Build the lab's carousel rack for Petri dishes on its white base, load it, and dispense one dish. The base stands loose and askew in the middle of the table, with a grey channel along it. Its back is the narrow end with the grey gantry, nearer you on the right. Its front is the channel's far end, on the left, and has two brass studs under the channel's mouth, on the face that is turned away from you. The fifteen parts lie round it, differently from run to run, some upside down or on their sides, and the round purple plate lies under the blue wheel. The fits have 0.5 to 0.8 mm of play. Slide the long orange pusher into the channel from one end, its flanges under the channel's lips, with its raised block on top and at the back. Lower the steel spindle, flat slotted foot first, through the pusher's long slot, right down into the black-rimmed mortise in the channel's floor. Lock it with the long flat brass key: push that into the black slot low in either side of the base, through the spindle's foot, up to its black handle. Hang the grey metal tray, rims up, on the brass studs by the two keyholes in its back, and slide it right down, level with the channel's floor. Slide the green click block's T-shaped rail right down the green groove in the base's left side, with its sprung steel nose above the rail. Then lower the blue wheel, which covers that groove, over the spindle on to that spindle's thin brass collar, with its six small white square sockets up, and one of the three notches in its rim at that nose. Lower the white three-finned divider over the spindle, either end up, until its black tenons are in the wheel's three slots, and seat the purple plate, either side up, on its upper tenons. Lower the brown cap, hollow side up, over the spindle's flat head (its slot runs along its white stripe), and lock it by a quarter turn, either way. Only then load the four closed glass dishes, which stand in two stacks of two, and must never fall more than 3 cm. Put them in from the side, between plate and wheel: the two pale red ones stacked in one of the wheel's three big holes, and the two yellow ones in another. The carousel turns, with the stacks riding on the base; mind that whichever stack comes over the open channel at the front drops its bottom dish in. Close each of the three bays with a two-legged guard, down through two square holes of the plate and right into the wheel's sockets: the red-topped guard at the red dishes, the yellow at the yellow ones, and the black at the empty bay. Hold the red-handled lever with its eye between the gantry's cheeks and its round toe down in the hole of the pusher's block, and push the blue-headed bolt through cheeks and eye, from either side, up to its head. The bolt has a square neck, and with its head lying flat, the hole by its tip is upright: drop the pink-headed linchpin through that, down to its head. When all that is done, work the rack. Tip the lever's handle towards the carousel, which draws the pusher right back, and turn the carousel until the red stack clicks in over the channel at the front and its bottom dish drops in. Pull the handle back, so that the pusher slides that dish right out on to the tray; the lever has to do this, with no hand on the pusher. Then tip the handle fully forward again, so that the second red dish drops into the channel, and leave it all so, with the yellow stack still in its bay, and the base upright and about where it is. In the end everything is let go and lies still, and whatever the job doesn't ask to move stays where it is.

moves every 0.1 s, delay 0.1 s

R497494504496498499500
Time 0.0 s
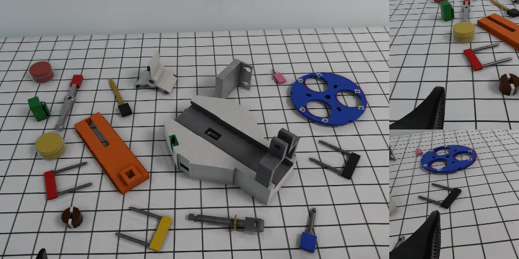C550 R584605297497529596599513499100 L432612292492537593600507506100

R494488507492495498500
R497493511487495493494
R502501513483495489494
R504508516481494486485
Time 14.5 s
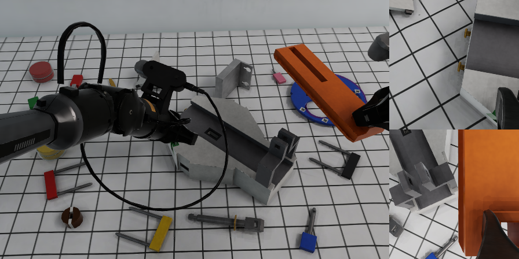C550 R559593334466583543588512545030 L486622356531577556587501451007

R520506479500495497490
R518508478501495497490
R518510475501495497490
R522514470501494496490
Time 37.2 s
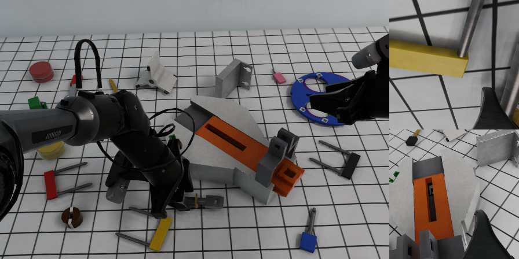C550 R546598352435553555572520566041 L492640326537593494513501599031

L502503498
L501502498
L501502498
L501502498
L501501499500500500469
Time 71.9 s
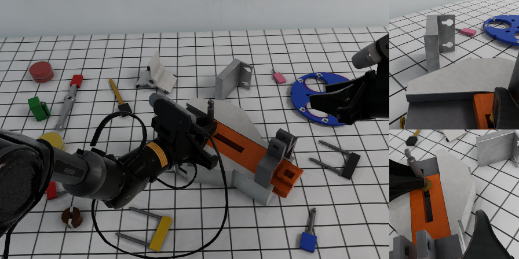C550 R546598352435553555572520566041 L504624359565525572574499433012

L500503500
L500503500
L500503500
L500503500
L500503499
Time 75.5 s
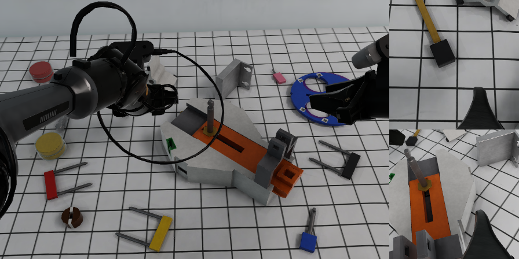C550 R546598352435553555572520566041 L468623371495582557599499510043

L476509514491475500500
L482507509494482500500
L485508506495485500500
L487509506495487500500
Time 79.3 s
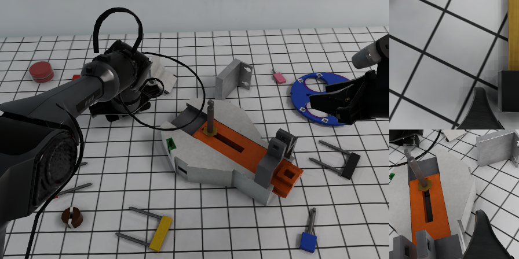C550 R546598352435553555572520566041 L455642382477589540589502546043

L502502503
L502502503
L502502503
L502502502
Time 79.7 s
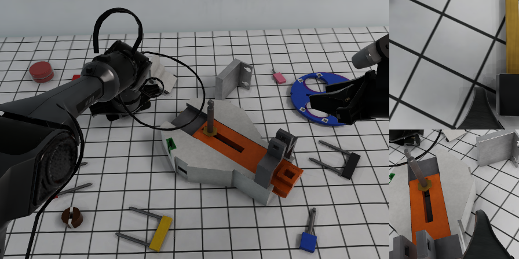C550 R546598352435553555572520566041 L456642383478588541589501546043

L501501500
L501501499500501500460
L500501499500501500460
L500502498499500500470
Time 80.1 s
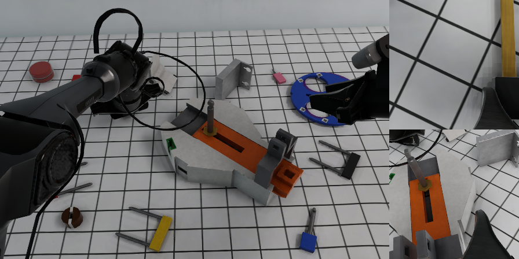C550 R546598352435553555572520566041 L456642383478588542590501545024

L500501498499500500476
L500501498499500500476
L500501498499500500476
L499501498
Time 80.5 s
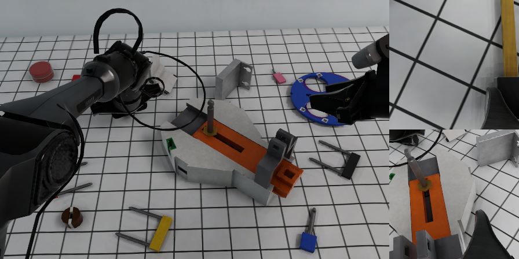C550 R546598352435553555572520566041 L456642383478588542590501544024

L500501498
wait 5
L499489498
L498478497
L494469483500503497490
L490461472502506494490
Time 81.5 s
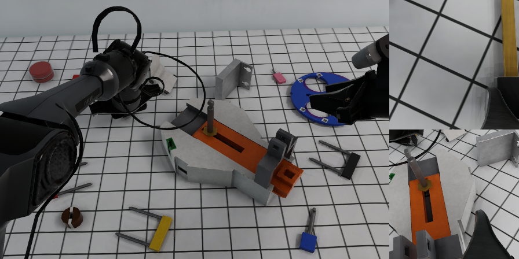C550 R546598352435553555572520566041 L455640380479590538590503544024

L488464467505508492490
L490470468507509492490
L494478472507509493490
L496481471508509493490
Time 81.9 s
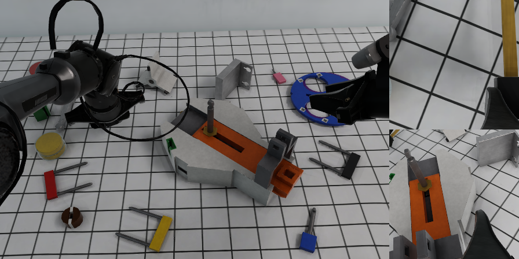C550 R546598352435553555572520566041 L451633367487591539593497538024

L498482470509508494490
L498482469510508494490
L500484483509506495490
L502484482510508496490
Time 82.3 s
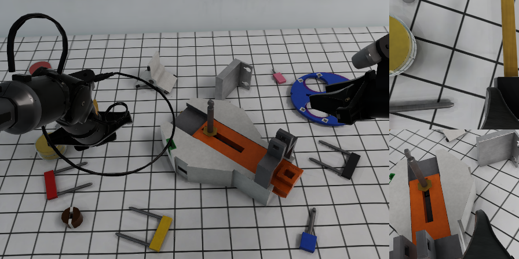C550 R546598352435553555572520566041 L449631353496590543595490530024

L504483478512510496490
L505483470513513496490
L504484483511509497490
L508487484511513499490
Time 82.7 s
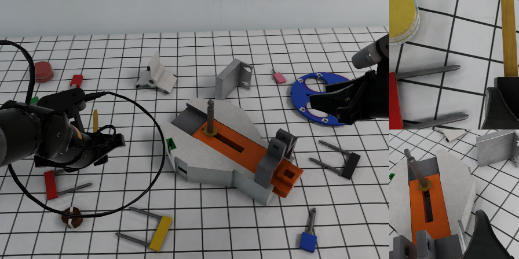C550 R546598352435553555572520566041 L450629341505587549597484517024

L512488480511517501490
L511489486510515501490
L512493486508516502490
L514496485508517503490
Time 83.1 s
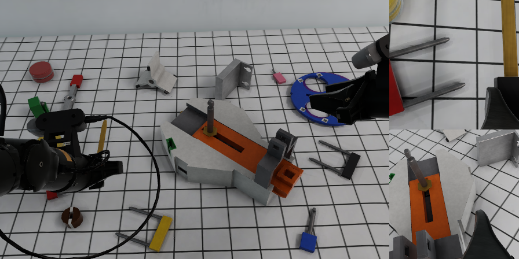C550 R546598352435553555572520566041 L453629333513585551599484501024

L516501480507521505490
L517504478506523506490
L518505480505523506490
L517505481505523506490
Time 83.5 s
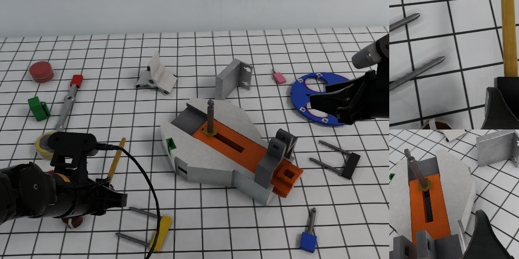C550 R546598352435553555572520566041 L458632323521585548597489477024

L517506482505523506490
L516505485505521505490
L513502491505516504490
L511501495504513504490
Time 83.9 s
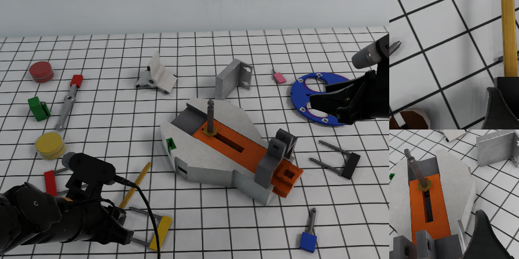C550 R546598352435553555572520566041 L463636315528586542589494454024

L510500498504511503490
L510500499504510503490
L509501500503509502490
L508501503503507502490
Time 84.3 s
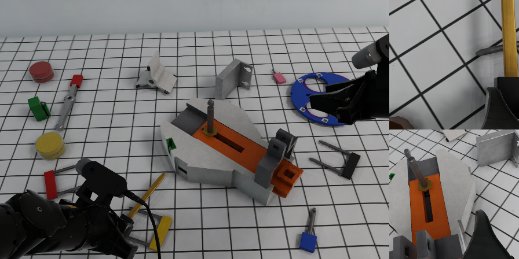C550 R546598352435553555572520566041 L466637312531586540583497444024

L508500506503505502490
L510500508503505501490
L510499509503504501490
L508497511503503501490
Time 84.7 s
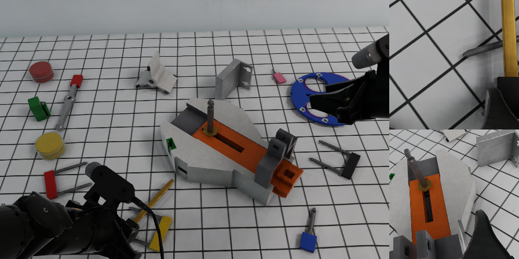C550 R546598352435553555572520566041 L468639311532587538579497439024

L506495512503501501490
L504494512503500500490
L503494510504500500490
L503494510504500500490
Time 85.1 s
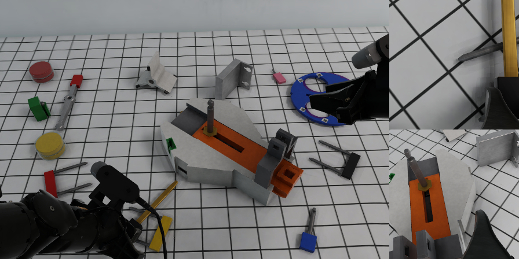C550 R546598352435553555572520566041 L468639312532587537579498439024

L503494510503500500490
L502495509
L501497506
hold
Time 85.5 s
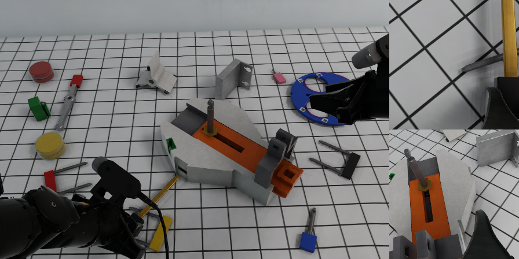C550 R546598352435553555572520566041 L469638314532586539579499438024

hold
hold
L502499501501500500507
L503499503
L504499504
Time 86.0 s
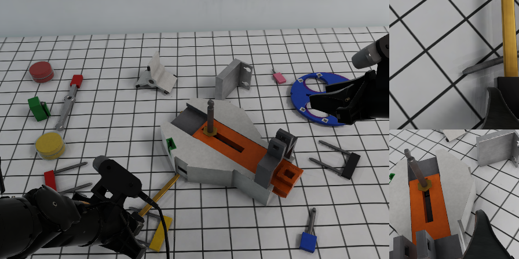C550 R546598352435553555572520566041 L469638315532586540578500438024

L504499505501500499500
L503499503
L502500502
L501500502
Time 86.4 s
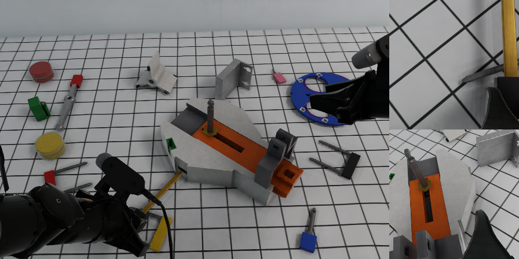C550 R546598352435553555572520566041 L470638316532585541578500438024

L502500502
L502500503
L502500503
L502500503
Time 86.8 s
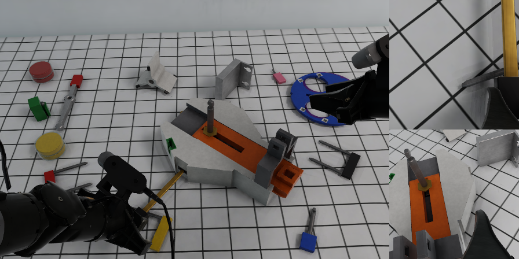C550 R546598352435553555572520566041 L471638317532585541578500438024

L502500503
L504499504
L505498506
L507497509
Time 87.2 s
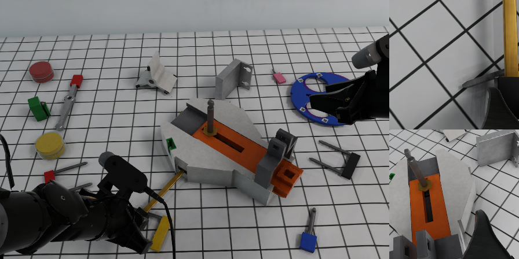C550 R546598352435553555572520566041 L471639317532586540579499439024

L508496511
L509495512
L509493511503500499500
L508491511503500499500
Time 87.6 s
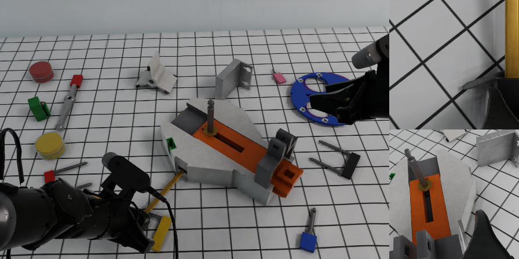C550 R546598352435553555572520566041 L471640317531587538579498439024

L508490511504501499500
L507490511504501499500
L507490511505501498500
L507489511505501498500
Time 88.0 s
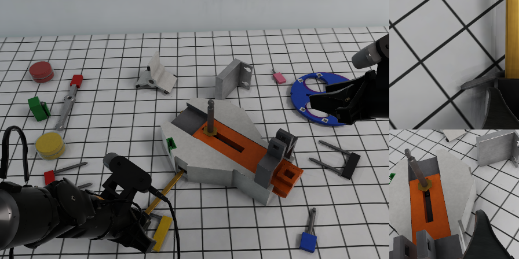C550 R546598352435553555572520566041 L472640317531587538580498440024

L506490510505501499500
L505490510504502500500
L504491509504502500500
L504492508504501499500
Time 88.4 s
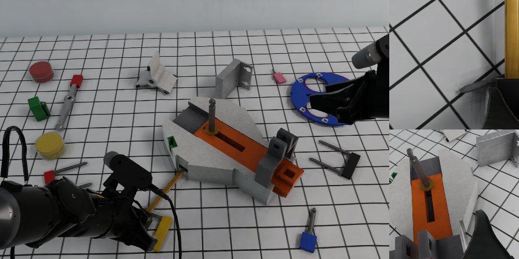C550 R546598352435553555572520566041 L472640318531587538580498440024

L504493507503501499500
L504493507503501499500
L503493506503501500500
L503493506503501500500
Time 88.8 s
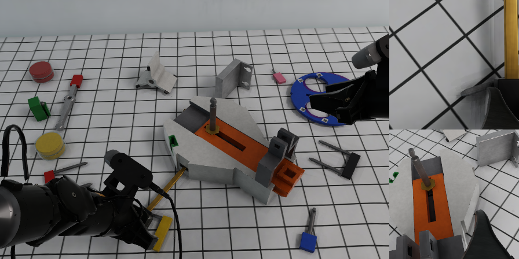C550 R546598352435553555572520566041 L473640318531587539580498440024

L503493506503501499500
L503494506503501499500
L503494506503501499500
L503494505503501500500
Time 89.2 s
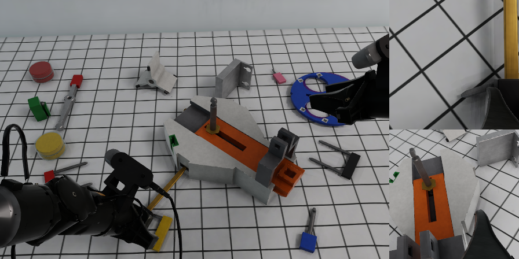C550 R546598352435553555572520566041 L473639318532587539580498440024

L502494505503501500500
L502494505
L502494505503501500500
L502495505
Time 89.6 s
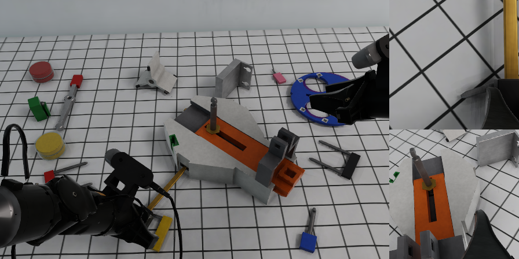C550 R546598352435553555572520566041 L473639318531587539580498439024

L502495505
L502495504
L502495504
L502495504
L502495504
L502495504
L501494504
L500494503501501500500
L499494503501502501500
L499494502
L498494501500502501500
L497495500
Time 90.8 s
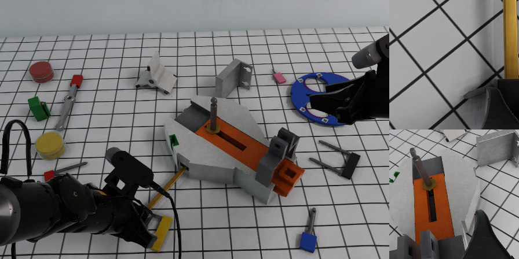C550 R546598352435553555572520566041 L472639319531587539579499438024

L496495500499501501500
L495496499499502501500
L494497497498501502500
L493498496497501502500
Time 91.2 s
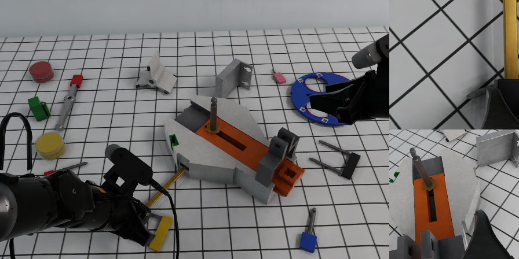C550 R546598352435553555572520566041 L472638319531588537577501436024

L494500496
L494501495
L494502495
L495503495
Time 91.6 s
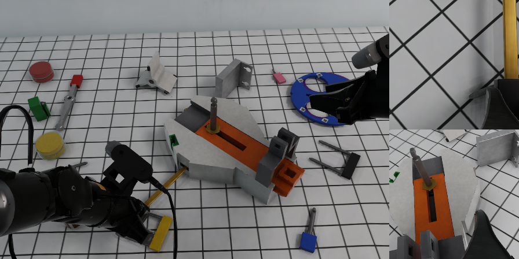C550 R546598352435553555572520566041 L471637320530588536576501435024

L495503495
L495503495
L495503495
L496503495
L497504495
L497504495
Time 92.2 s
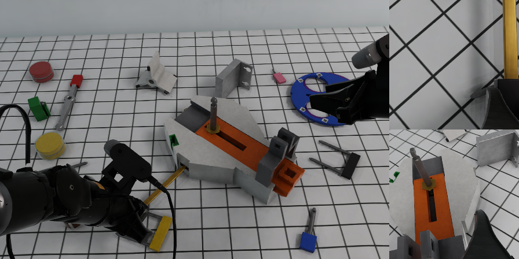C550 R546598352435553555572520566041 L471636320530588537576501435024

L498504495
L498504495
L499503496
L500502498
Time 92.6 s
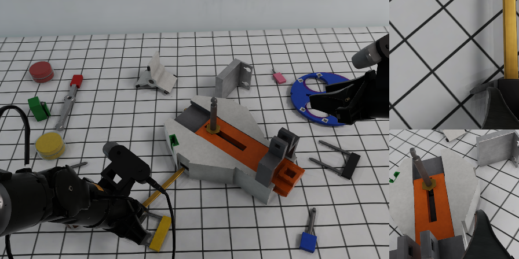C550 R546598352435553555572520566041 L470637319530588536576500436024

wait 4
L500501500501500500500
L500501501
L500500501502500499500
L500499503
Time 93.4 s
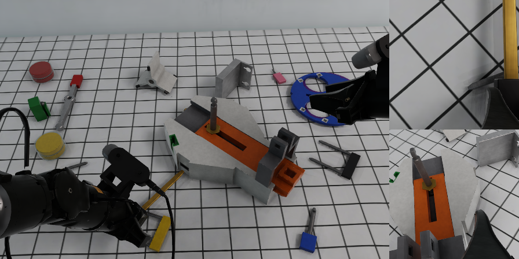C550 R546598352435553555572520566041 L470637318530589535577500436024

L500499503
L500499503
L500500502502499499500
hold
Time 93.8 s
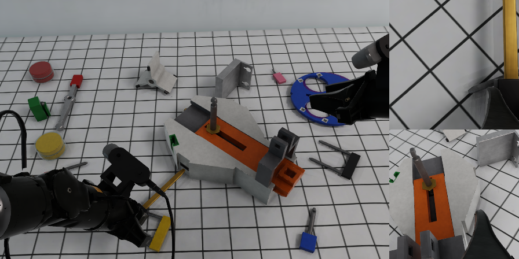C550 R546598352435553555572520566041 L471637319531588537577500436024

hold
L501500501
L503500502
L503501502
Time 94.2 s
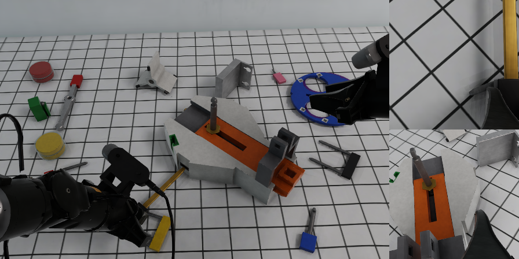C550 R546598352435553555572520566041 L471637319531587538577501436024

L503501503
L502500504
L501499504
L502497504
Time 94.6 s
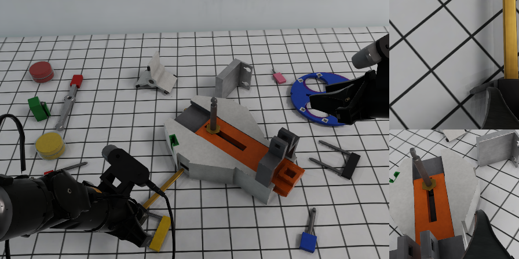C550 R546598352435553555572520566041 L471638319531588538577500436024

L503495504
L504496503
L504498502
L504499502
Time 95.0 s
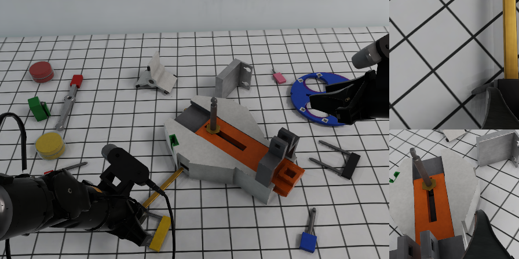C550 R546598352435553555572520566041 L470638319530588538577501437024

L504500503
L503499504
L502497505
L503495504
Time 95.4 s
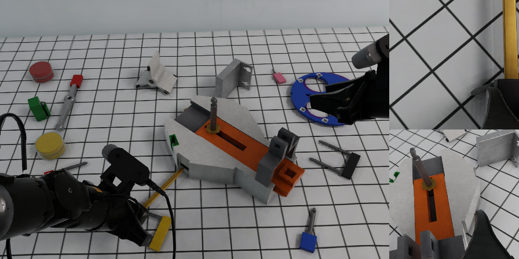C550 R546598352435553555572520566041 L471638319530587538578500437024

L505495502
L505497502
L505498503
L507498505
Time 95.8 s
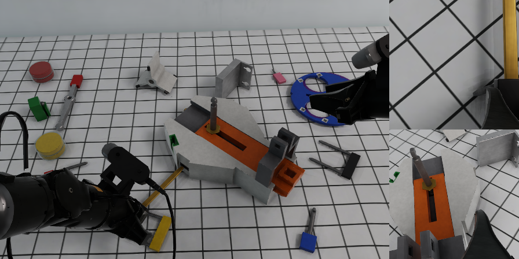C550 R546598352435553555572520566041 L470638320530588538578501437024

L509498507
L508498506
L506498504
L505498502
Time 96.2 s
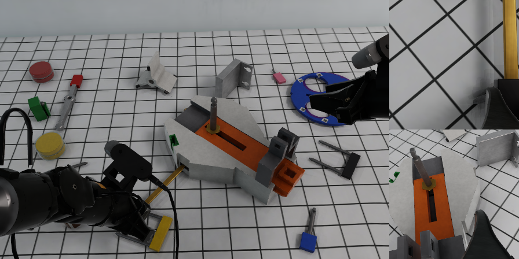C550 R546598352435553555572520566041 L471638321530587538578501437024

L505499502
L505499502
L504498502
L503498501
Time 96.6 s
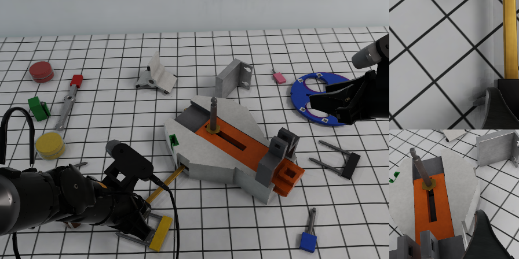C550 R546598352435553555572520566041 L472638321530587538577501437024

L502499501
L502499500
hold
hold
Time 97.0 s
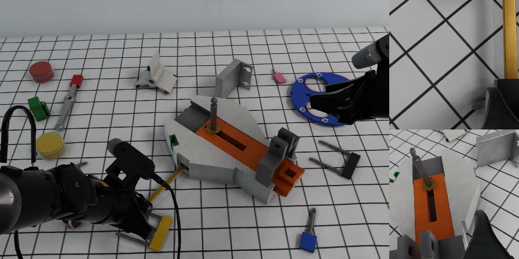C550 R546598352435553555572520566041 L472637322531587538577501436024

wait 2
L502500502
L504500504501500499500
L504500504
L503501503
